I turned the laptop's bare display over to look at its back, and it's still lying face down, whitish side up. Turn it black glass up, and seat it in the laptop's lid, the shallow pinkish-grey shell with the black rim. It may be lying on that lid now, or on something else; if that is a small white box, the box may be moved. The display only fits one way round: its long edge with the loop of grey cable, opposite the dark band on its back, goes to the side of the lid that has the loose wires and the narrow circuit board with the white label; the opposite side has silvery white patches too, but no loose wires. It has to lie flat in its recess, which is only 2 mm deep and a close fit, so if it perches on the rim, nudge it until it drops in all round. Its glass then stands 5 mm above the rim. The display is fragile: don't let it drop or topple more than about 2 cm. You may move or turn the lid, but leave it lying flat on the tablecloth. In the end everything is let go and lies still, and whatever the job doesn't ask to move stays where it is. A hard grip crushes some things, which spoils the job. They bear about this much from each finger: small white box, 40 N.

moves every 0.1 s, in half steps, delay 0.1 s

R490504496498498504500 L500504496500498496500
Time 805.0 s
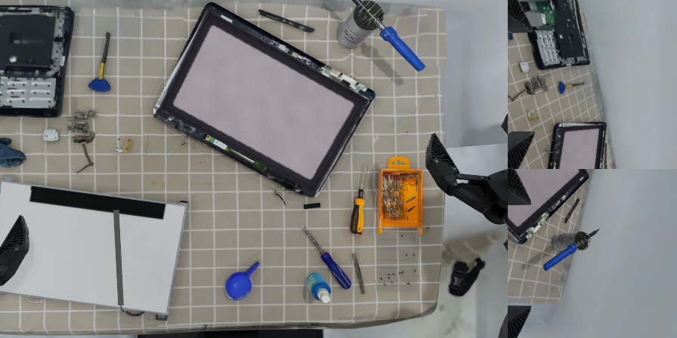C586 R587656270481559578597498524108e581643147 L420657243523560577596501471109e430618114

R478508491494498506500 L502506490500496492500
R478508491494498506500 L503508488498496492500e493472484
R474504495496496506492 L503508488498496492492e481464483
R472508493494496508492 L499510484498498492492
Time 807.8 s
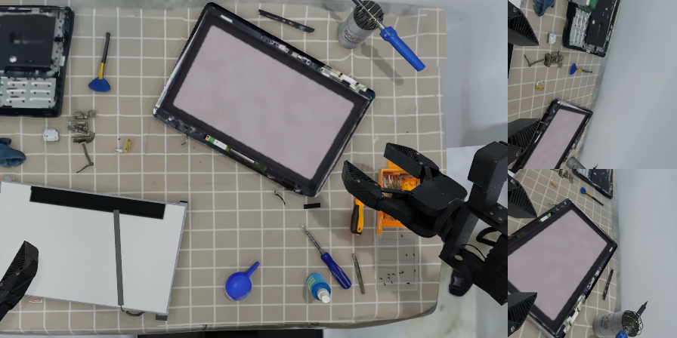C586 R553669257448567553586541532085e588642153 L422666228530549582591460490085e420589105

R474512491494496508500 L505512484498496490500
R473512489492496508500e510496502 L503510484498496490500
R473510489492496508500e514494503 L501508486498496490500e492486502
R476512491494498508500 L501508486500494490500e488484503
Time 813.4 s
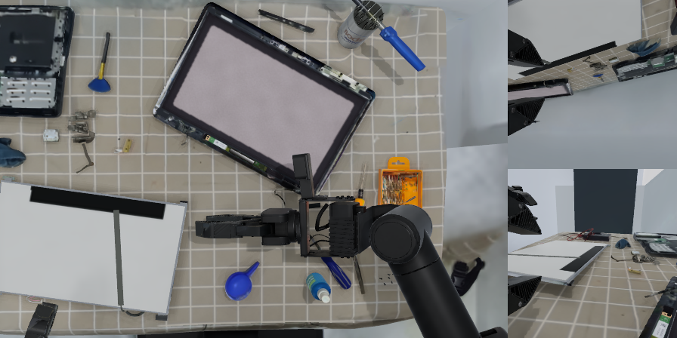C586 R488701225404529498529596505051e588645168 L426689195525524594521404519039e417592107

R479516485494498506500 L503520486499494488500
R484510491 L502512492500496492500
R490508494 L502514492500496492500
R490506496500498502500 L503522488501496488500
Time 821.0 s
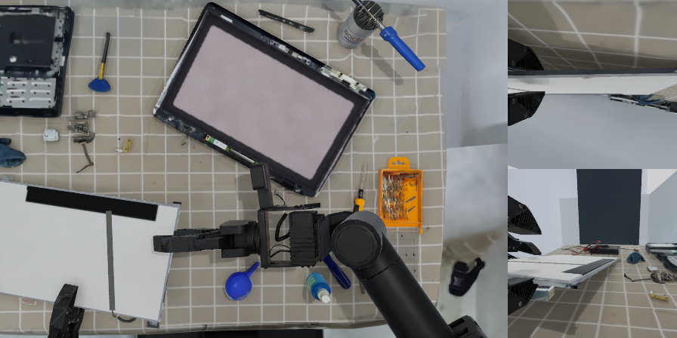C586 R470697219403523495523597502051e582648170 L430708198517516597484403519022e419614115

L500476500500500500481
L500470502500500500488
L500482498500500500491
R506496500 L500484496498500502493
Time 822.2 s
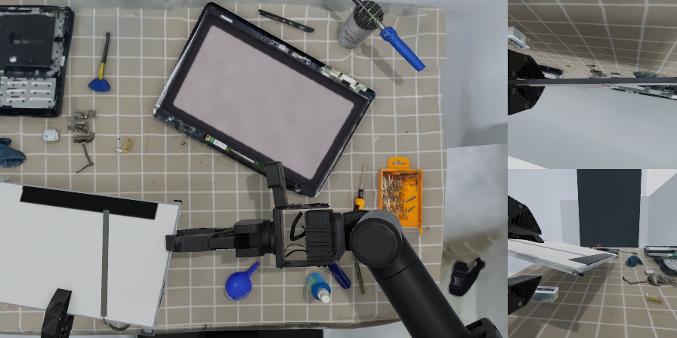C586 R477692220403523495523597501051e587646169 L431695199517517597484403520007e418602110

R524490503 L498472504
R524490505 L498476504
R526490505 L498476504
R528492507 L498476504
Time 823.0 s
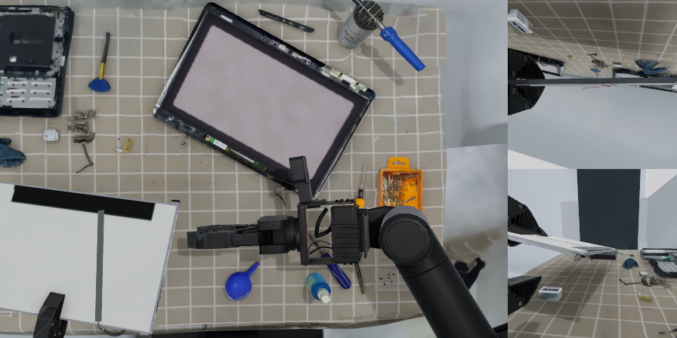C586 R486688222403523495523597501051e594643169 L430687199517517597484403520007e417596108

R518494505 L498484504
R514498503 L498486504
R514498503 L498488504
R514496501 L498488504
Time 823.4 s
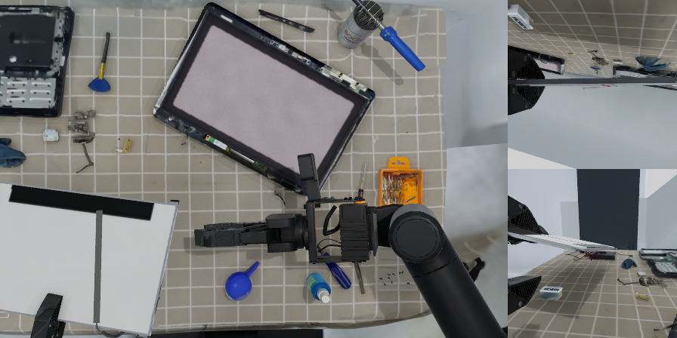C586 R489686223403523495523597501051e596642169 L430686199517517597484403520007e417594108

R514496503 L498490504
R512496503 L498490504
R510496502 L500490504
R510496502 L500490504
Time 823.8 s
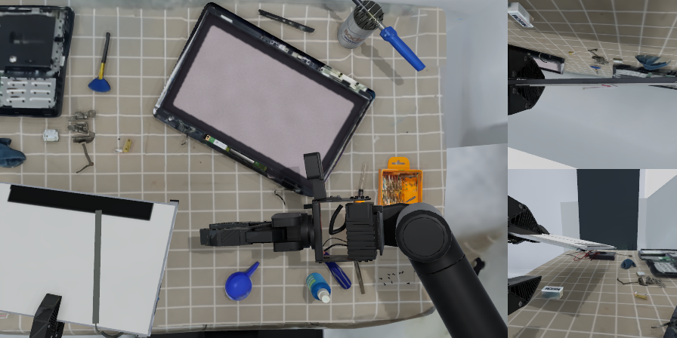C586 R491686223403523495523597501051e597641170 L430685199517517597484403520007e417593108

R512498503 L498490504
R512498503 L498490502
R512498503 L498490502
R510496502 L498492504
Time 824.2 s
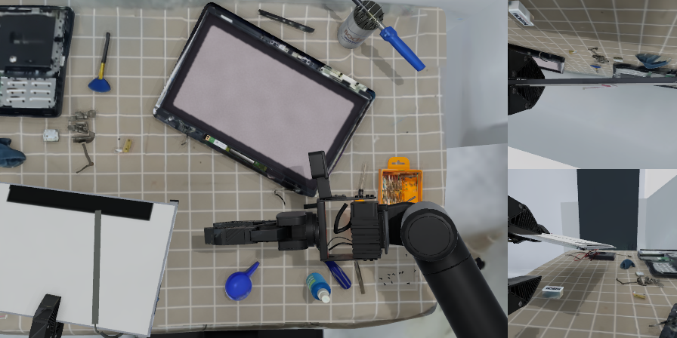C586 R493685224403523495523597501051e598640170 L430684199517517597484403520007e417592107

R510496502 L498490504
R512498501 L500490504
R512498501 L500490504
R508498500 L498492504
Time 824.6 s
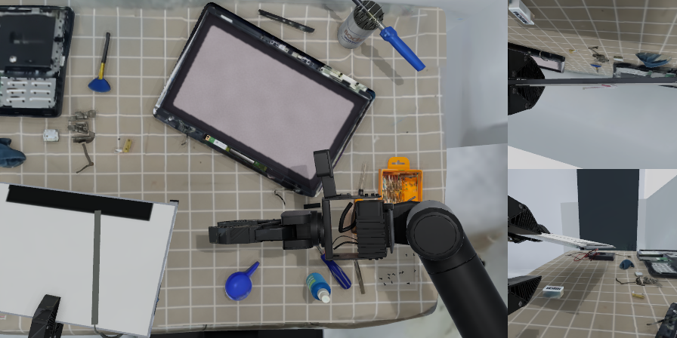C586 R494684224403523495523597501051e599639170 L431683200517517597484403520007e417592107

L498494504
L498494504
L498494502
L500496502
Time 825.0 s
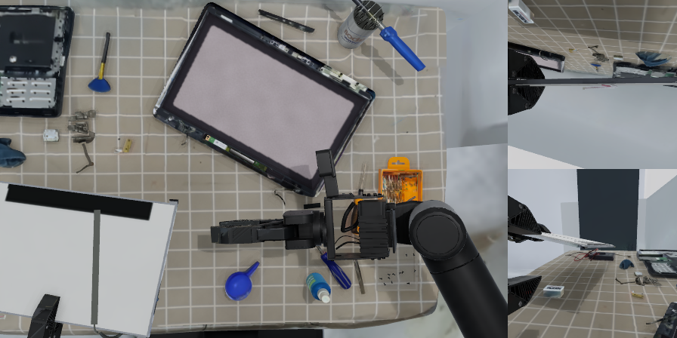C586 R495684224403523495523597502051e600639170 L430683200517517597485403520007e417591107

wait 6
R512496503 L506496504504504508494
R522494505500504498500 L510492508505506516494
R522494507 L508492510505504512494
R522494505502504498500 L510494510504502508494
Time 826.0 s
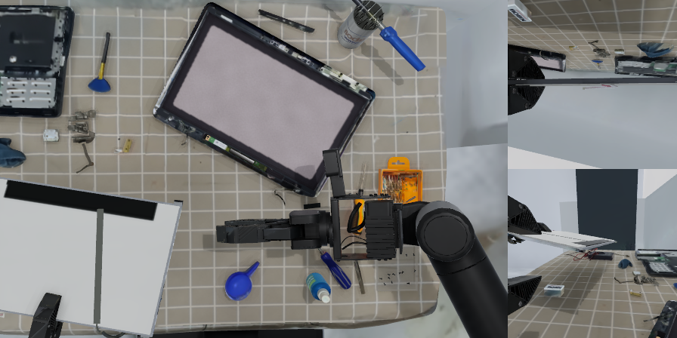C586 R498683225403524496524597501051e601638169 L431681201519515597492402517007e417591107

R524490505 L511492511502502508494
R526490507502504498500 L515490513502502506494
R528492507502506498500 L513490511502502506494
R528492507502506498500 L513492511502502506494e494496502
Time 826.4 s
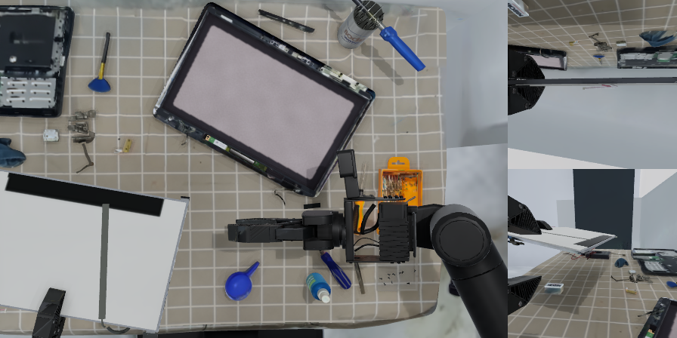C586 R503681226403525498525597502051e604635167 L434679203520514597498401515007e419591106

R528490505502506498500 L513492511502502506494e492496502
R520492505 L514496507500504504494
R520494505 L514494507500502504494
R524492507502504498500 L515490511502502506494
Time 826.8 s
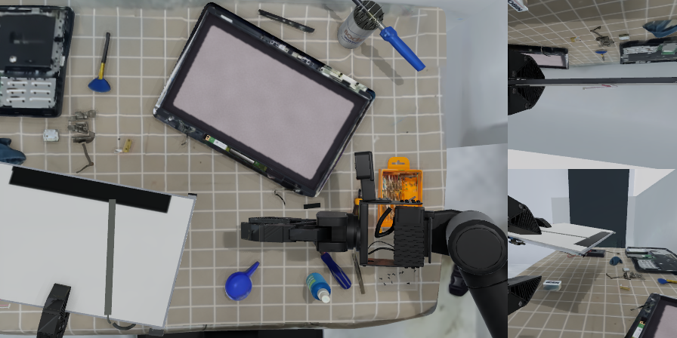C586 R508680227404526501527596503051e608632164 L436678205521514597502401514007e418591106

R528492507502506498500 L519488515502502506494
R528490505502506498500 L517488515502502506494
R528490505 L517488515502502506494
R528490507502504498500 L517488515502502506494
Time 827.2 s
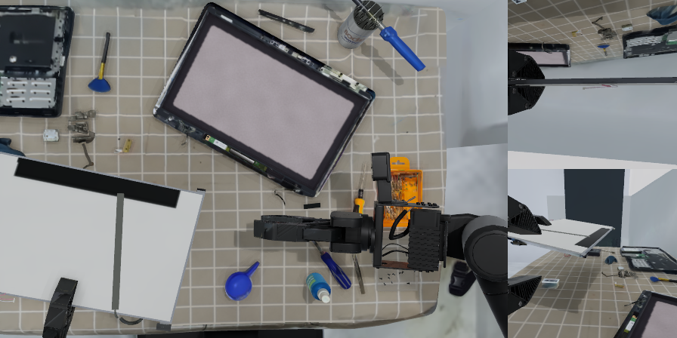C586 R513678228404528505528596503051e610629162 L440675208523513597507401512007e419591106

R528492507502506498500 L517488515502502506494e494498502
R526492505502506498500 L519488515502500506494e492498504
R526492505 L523486515502502506494
R524492507502504498500 L523486515500502506494
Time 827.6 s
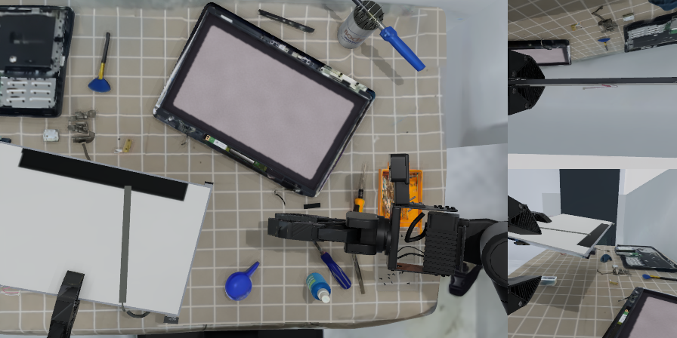C586 R518676229405529508529596504051e613626160 L444673212523513596512401510007e419591106

R526494507502506498500e503492484 L519486517502502506494
R524492505 L519486515
R524492505502504498500 L519486517502502504494
R524492505502504496500 L519484519502502506494
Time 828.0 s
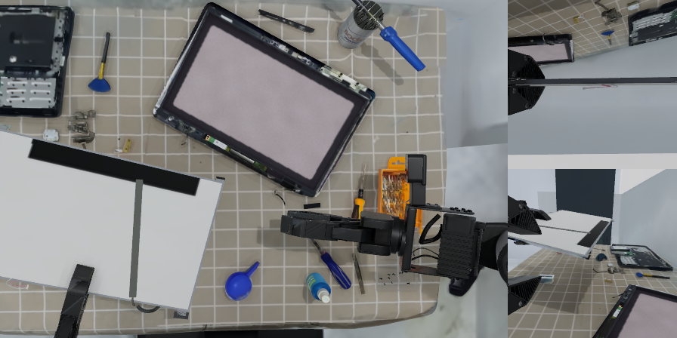C586 R523675230405530511530595504051e614624158 L448670215524513596516402509007e420591106

R522494505 L515486517502500506494
R520496507502504498500 L515488517502500506494e492506504
R520496507502506498500 L517488519502502506494e488508505
R522496505502506498500 L523484519504504504494
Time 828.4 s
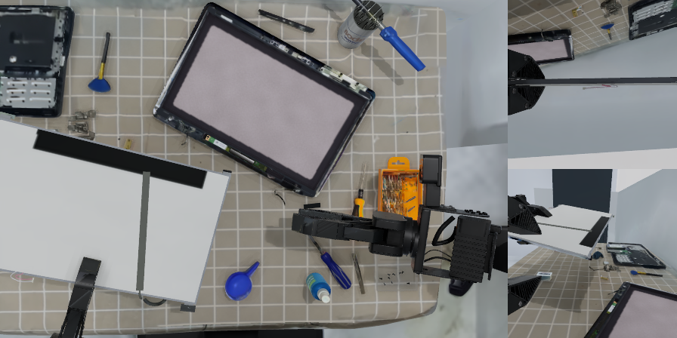C586 R528673231406531514532595504051e616621156 L451667218525513596521403508007e421591106

R522496507502504498500 L521484519504502504494
R522498507502504496500 L519484519502500506494
R522498507502504496500 L519484519502500506494
R522498507502504496500 L517484521504500504494e494510504
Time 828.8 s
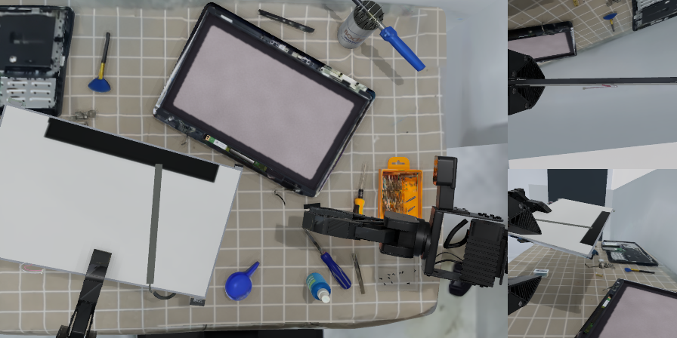C586 R532672232407533517534594505051e617619154 L456664221526513596525403506007e421592106

R518496507 L515486519504500504494e490510506
R520496507504504498500 L519484517504502506494
R522496507504504498500 L519484517502502506494
R522498507502506496500 L517484519502502506494
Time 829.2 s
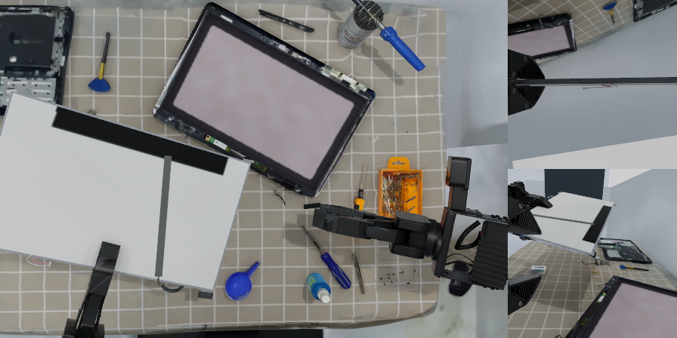C586 R536672233408534519536593506051e618617153 L459662224527512596529404504007e421594106

R522498509502506496500 L519484521504502506494
R522496509504504496500 L519484521504502506494
R522496509504504496500 L519484519504502506494
R518498507 L515486515502502506494
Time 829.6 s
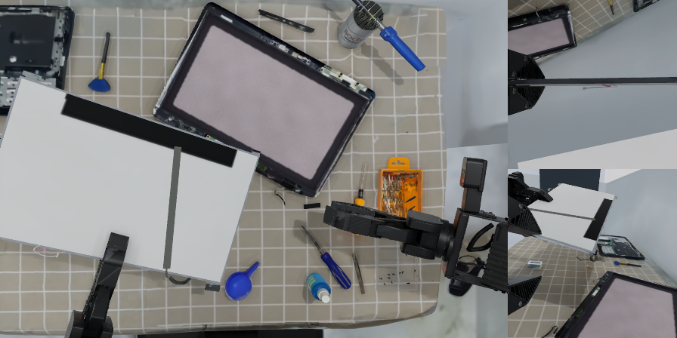C586 R540671234410536522539592507051e618616151 L463659228528512595533406502007e422596106

R522498507502506498500 L515488515502502506494e492512508
R528498509504506496500 L515486517504502508494e490514508
R530496509504506496500 L517484517504502508494
R530494509504506496500 L517484517504502508494
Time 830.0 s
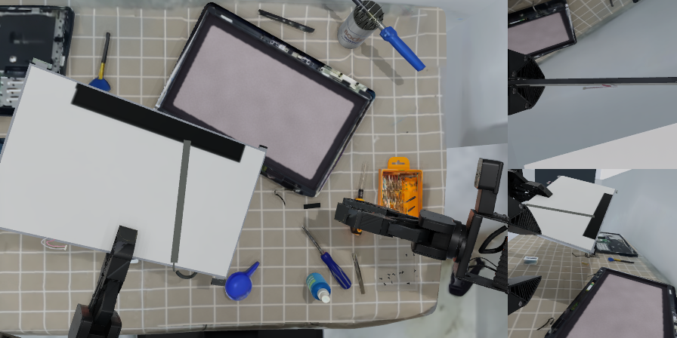C586 R545670235411538526541591507051e618614149 L466657230529512595539408500007e421598107

R530496509504506496500 L515484519504502508494
R518498505 L509490512
R518498505502504496500 L506492508504502504494
R524498507502506496500 L506496506504502508494e490508508
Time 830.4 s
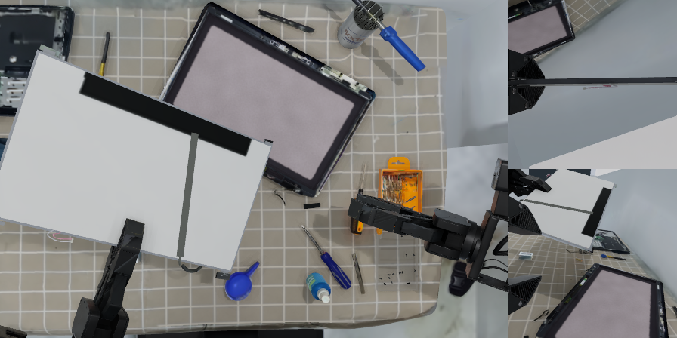C586 R550669237413539530543590508051e618613147 L469654233531512594543410497007e421600108

R530498507502506496500 L506496508504502510494
R530498507502506496500 L506494506504502508494
R532498510504506494500 L504494506504502508494
R522500505502504496500 L502496506
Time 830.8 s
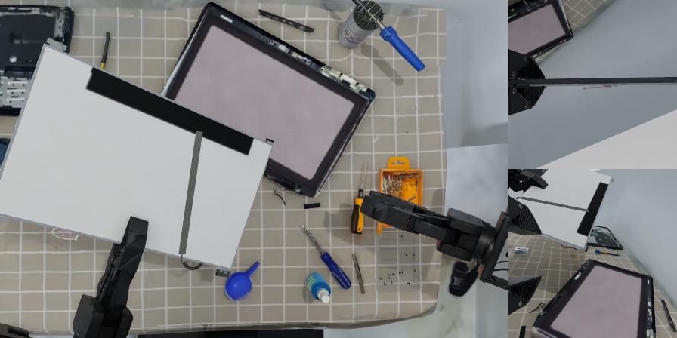C586 R555669238415541533546588509051e618612145 L470654234532512594548413495007e420601108

R520498505502504498500 L500496504503502512494
R524496507502506498500e490506490 L500498502507502520494
R530498509504506496500e490506490 L498498502509502522494
R531498512504506494500 L494502504507500522494
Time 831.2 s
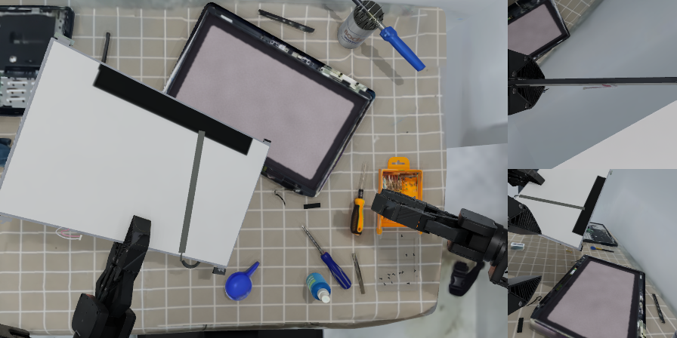C586 R559668239417542536548587509051e617612143 L471653234533512594557419490007e421601108

R532496510504506496500 L494500504507500524494
R522498505 L494498504505500514494
R522500505502506496500 L494500502507500518494e494506504
R526498507502506496500 L496500502511502531494
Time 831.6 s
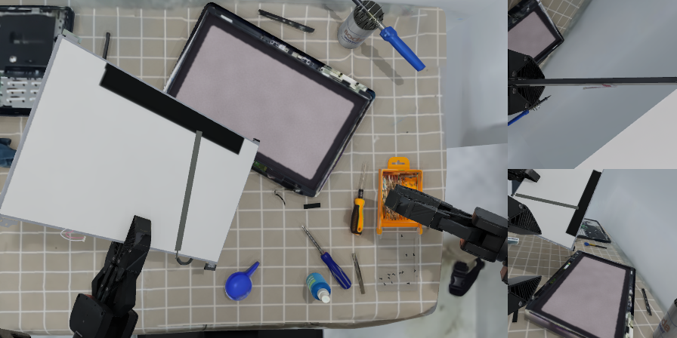C586 R564667241419543540551586510051e617611142 L471653234533512594568428486007e422602108

R530498509502506496500 L498498502512502535494
R532498510504506496500 L494498504514502535494
R532498510504506494500 L492498506514502533494
R522498507502506496500 L492498506507500520494
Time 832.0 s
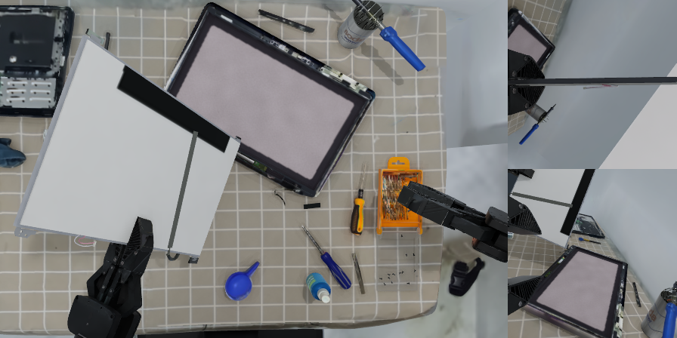C586 R569666242422545543554584510051e616611141 L471654234533512594583449477007e422602108

R522498507502506498500 L492496504509500524494e490504506
R526498507502506498500 L496496502514502537494e490504506
R534498510504506496500 L496496502516504541494
R534496510504506494500 L494496504516502543494
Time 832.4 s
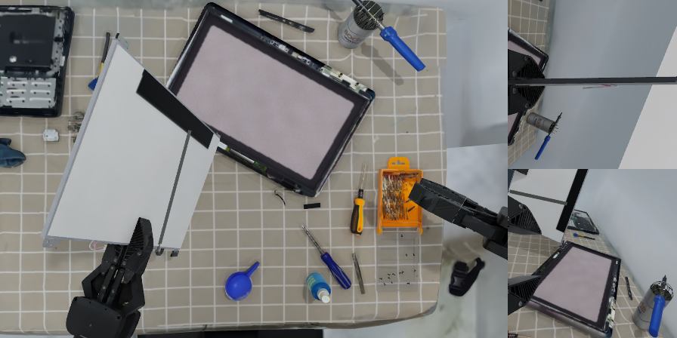C586 R574666244424546546556582510051e616610140 L471654234533513594591471472007e421603109

R528498509502506496500 L492496506514502535494
R526498507502506496500 L494498504521504557494
R528498507504506496500 L494498504530508588494
R520498505 L492496504532508590494e492492500
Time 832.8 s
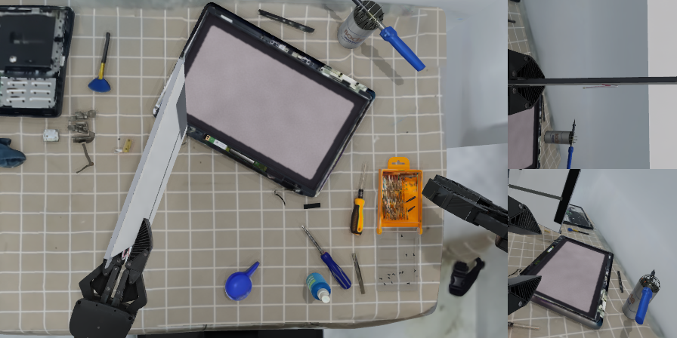C586 R579665245427547550559580510051e616610139 L472654234533513593593514465007e422603108

R508500502 L490492504532508586494e486490501
R504502502 L496490504529508571494
R504502502 L494490504523504559494
R504502502 L498496506518506543494
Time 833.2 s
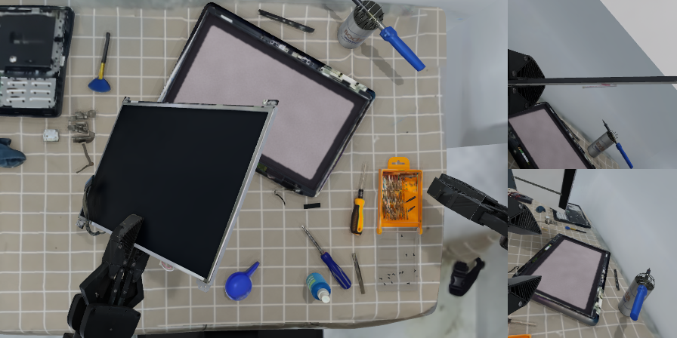C586 R580665245428547551559580510051e615610139 L471654234533513594564570468007e422602108

L502498510513508531494e479508511
L507504516511506525494e477520517
L515504517511506517494
L519508517509506514494
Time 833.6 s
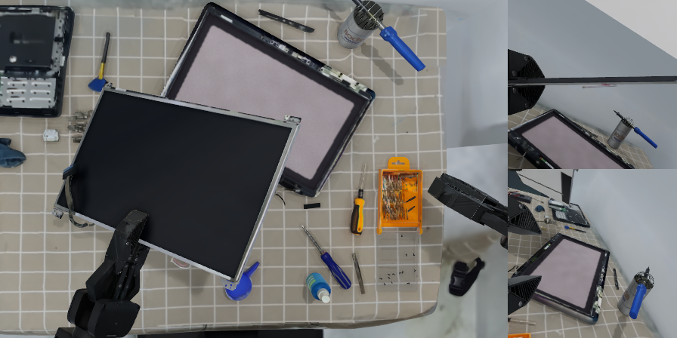C586 R581665246428547551559580510051e615610139 L472656236535515593543585470007e420603109

L511508515505504512494
L511506515506502508494
L513508517508502508494
L515512519508502508494
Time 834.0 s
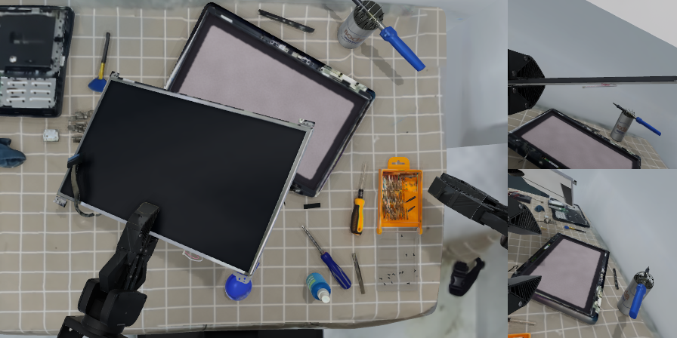C586 R581665246428547551559580510051e615610139 L475660238537516591534590471007e421608111

L515510519506502510494e495530518
L517510519506502510494e493528520
L515504513506504504494
L513504513506502504494
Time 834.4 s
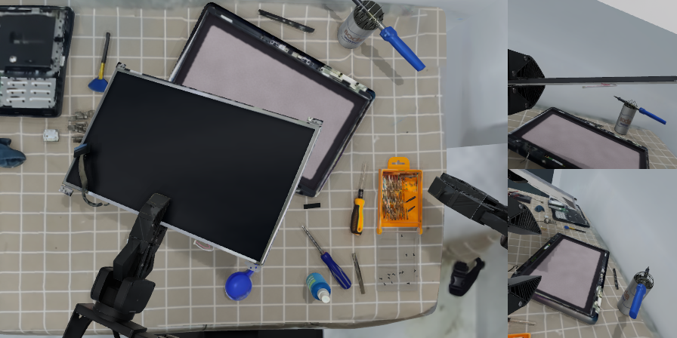C586 R581665246428547551559580510051e615610139 L478663241538517591526593472007e421613114

L513508515506502506494
L517512519506502506494
L517512519506504508494
L517510519506504508494
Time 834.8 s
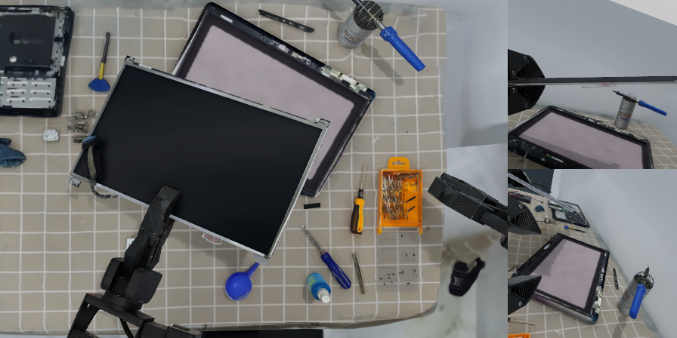C586 R581665246428547551559580510051e615610139 L481667243540517590519594473007e422618117

L515510519506502506494
L513508517506500504494
L515508517506502506494e493522522
L517508517506502506494e491524524
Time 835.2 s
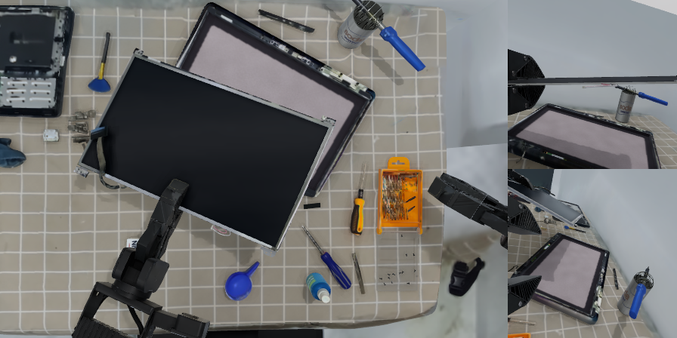C586 R581665246428547551559580510051e615610139 L484671246540518590513596474007e423622119

L519510517506504506494
L519510517506504506494
L517510519506502506494
L519510519506502506494
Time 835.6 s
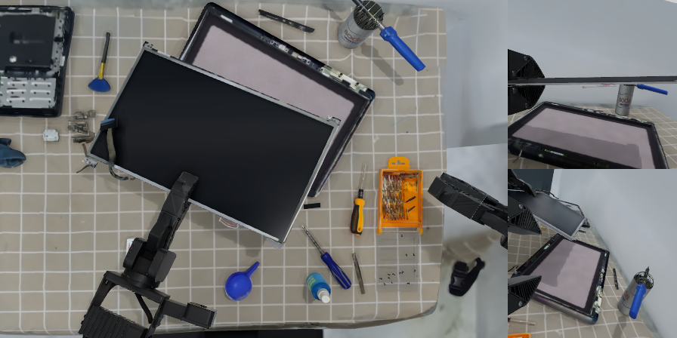C586 R581665246428547551559580510051e615610139 L488675249542520589506597476007e423627124

L519510519506504506494
L513504515506502504494e493518522
L513504515506502504494e493518522
L517508515506504506494
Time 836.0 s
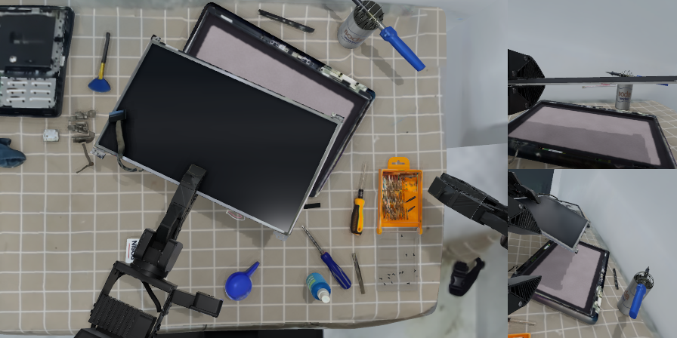C586 R581665246428547551559580510051e615610139 L490678251542520588501597477007e424631127

L519510519506504506494
L519510519506502506494
L519510519506502506494
L519510519506504506494e499520528
